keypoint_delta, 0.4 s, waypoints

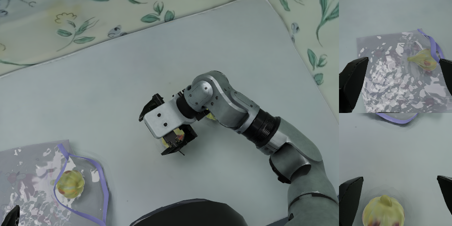R -32 624 166, -61 73 -30, -55 -11 83, 80. L -301 537 8, 2 60 80, 100 -5 2, 82. Camera 713, 0 95 32, 100 0 0

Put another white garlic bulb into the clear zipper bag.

R566479516523519510497501498 L500500500
